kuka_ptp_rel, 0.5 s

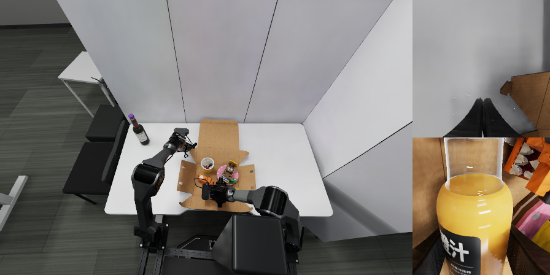R joints 68 118 -67 -27 50 -1, 212 -15 33, 29 -16 -94, 95 -4 31, 52. L joints -17 113 -79 11 41 -20, 441 209 97, 33 3 -94, -3 -100 -5, 0. Camera -83 47 1022, 55 3 -84, 3 -100 -1

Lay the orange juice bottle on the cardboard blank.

R: PTP_REL {A1 -0.10, A2 0.12, A3 -0.25, A4 0.18, A5 0.12, A6 -0.26}
R: GRIP(11.7)
